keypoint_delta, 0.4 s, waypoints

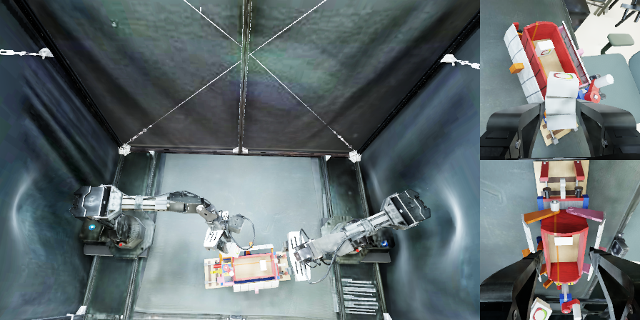R 189 1013 113, -18 98 -2, 10 0 -100, 50. L -20 1019 159, 43 76 -49, -29 -40 -87, 35. Camera 1235, 2 89 45, 100 -2 0

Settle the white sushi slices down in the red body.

R586517508425473503428472480 L549475468486548567461515509
